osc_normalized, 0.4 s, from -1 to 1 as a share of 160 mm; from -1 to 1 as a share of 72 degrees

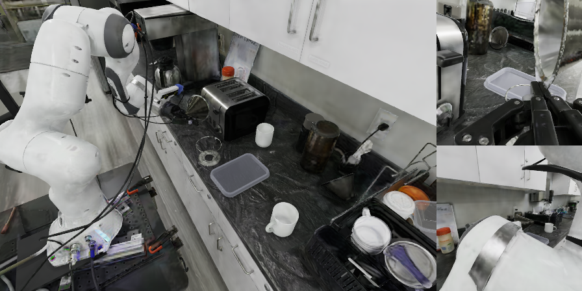R 467 193 145, 45 -88 -11, -86 -47 20, 3. Camera 142 -536 719, 38 64 -66, 85 -52 -1

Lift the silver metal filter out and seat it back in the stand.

[0.187, -0.132, -0.002, 0.273, -0.577, -0.045, 1.00]
